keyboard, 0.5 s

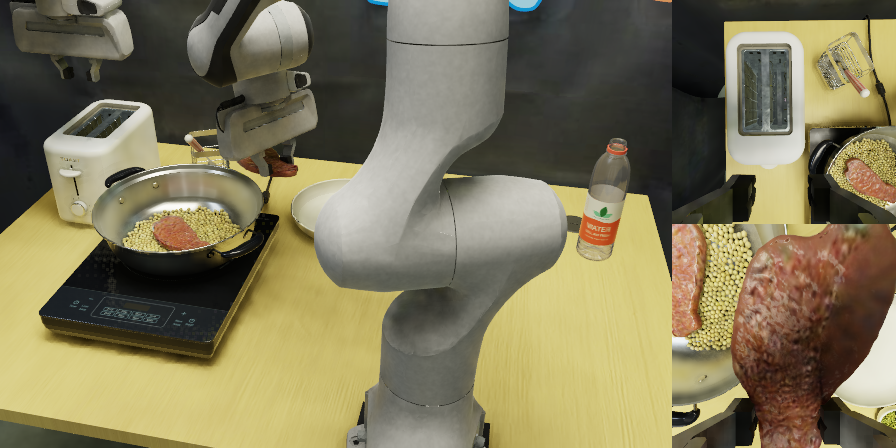R -97 566 1047, 16 96 -21, 62 7 78, 38. L -436 453 1160, 0 100 0, 97 0 -24, 35. Camera 745, 0 55 84, 100 0 0

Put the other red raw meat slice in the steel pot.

R> a67 s31 x5
